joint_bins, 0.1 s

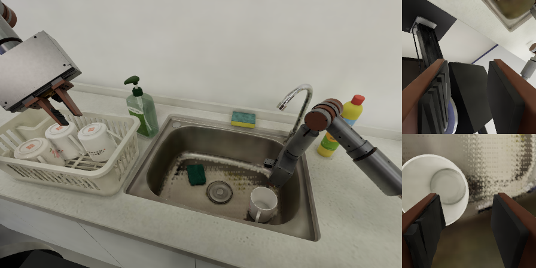R joints -33 76 47 -80 51 106 -16, 594 -127 -40, 4 13 -99, 95 -31 0, 35. L joints -29 13 1 -103 31 -92 90, 384 364 300, -28 -68 -67, 68 -64 36, 24. Torso joints 436. Base. Head 15 42. Camera 148 22 536, 71 19 -68, 25 -97 0

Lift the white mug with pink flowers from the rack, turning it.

128 128 128 128 128 128 128 125 118 125 130 124 148 109 116 79 128 128 128 128 128 128
